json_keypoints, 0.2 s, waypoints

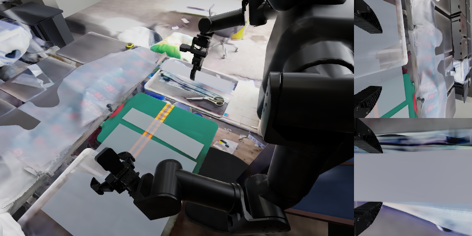R 360 -457 34, 5 0 -100, -10 -100 0, 96. L 480 334 166, 79 -22 -57, -28 -96 -1, 105. Camera 146 478 799, 21 -57 -79, -94 -35 1
{"right": {"points": [353.2, -456.4, 154.1, 365.1, -399.2, 34.3, 353.9, -514.5, 34.2]}, "left": {"points": [385.5, 360.4, 234.1, 463.1, 273.8, 165.0, 497.8, 394.1, 166.5]}}

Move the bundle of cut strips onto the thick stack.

{"right": {"points": [352.5, -454.2, 132.3, 363.5, -404.4, 12.7, 353.6, -504.1, 12.2]}}
